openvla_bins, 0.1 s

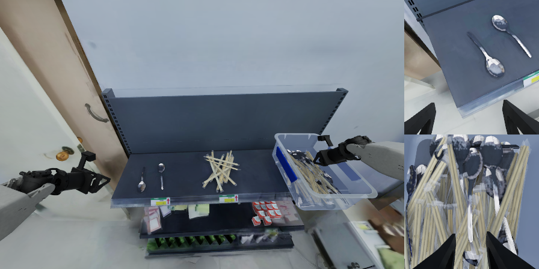R 580 133 765, -8 42 90, 99 -10 14, 32. L -415 179 631, 26 18 95, 93 24 -29, 69. Base. Camera 722, 0 -77 -64

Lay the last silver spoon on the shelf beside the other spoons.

129 128 136 131 135 124 73 128 128 128 128 128 128 198 128 128 128
